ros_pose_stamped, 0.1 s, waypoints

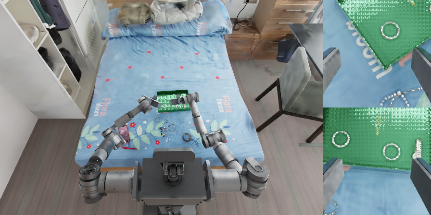R 679 -76 180, 55 9 -83, 16 -99 0, 50. L 693 98 156, 50 -29 -81, -50 -86 0, 54. Camera -186 30 1382, 56 2 -83, -1 -100 -2
right_pose: {position: {x: 0.6785, y: -0.0763, z: 0.1804}, orientation: {x: -0.953, y: -0.078, z: -0.291, w: 0.026}}
right_gripper: {position: 0.0502}
left_pose: {position: {x: 0.6929, y: 0.0977, z: 0.1559}, orientation: {x: 0.919, y: -0.248, z: 0.296, w: 0.078}}
left_gripper: {position: 0.0544}

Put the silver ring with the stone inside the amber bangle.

right_pose: {position: {x: 0.6784, y: -0.0766, z: 0.1802}, orientation: {x: -0.955, y: -0.075, z: -0.287, w: 0.024}}
right_gripper: {position: 0.0499}
left_pose: {position: {x: 0.6929, y: 0.0977, z: 0.1559}, orientation: {x: 0.919, y: -0.252, z: 0.294, w: 0.079}}
